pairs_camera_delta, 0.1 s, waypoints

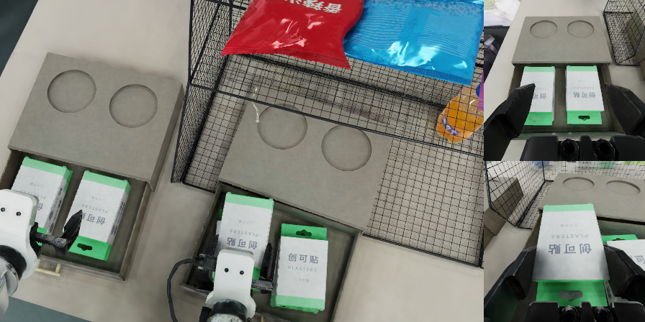R 0 127 877, 16 -68 71, 99 16 -7, 72. L -268 66 833, 20 -53 82, 97 24 -9, 81. Camera 934, 0 -35 -94

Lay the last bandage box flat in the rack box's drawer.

R: position x=-5 y=+6 z=+7 rotation rx=-0.9 ry=-0.7 rz=-0.9 grip=-6 | L: position x=+0 y=+0 z=+0 rotation rx=-0.1 ry=-0.1 rz=-0.2 grip=+1
